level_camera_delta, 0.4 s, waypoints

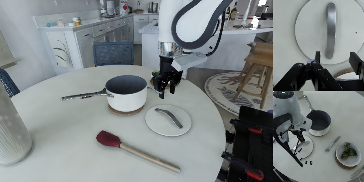R 120 320 507, 3 100 -1, -82 2 -57, 55. Camera 445, -1 51 86, 100 2 0

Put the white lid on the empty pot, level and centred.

R503498496500498503501
